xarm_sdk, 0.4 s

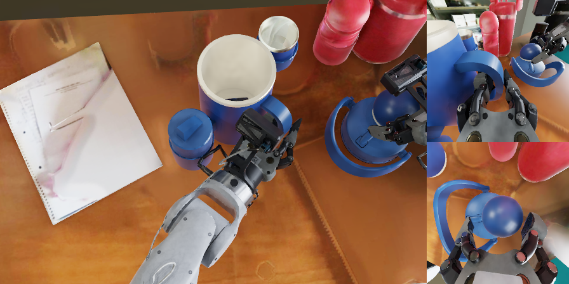R 530 -341 84, 52 30 -80, 50 -87 0, 108. L 516 -146 124, 73 -68 -8, -68 -74 0, 16. Camera 203 9 977, 32 -2 -95, -7 -100 0
right.set_servo_cartesian([529.9, -341.0, 84.3, 180.0, -37.3, 30.0])
right.set_gripper_position(759)
left.set_servo_cartesian([516.4, -145.8, 123.8, -177.2, -85.6, -45.5])
left.set_gripper_position(113)

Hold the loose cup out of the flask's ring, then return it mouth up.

right.set_servo_cartesian([527.2, -345.8, 155.5, 179.4, -38.3, 30.2])
right.set_gripper_position(767)
left.set_servo_cartesian([505.6, -138.7, 159.2, -177.2, -85.8, -46.8])
left.set_gripper_position(0)
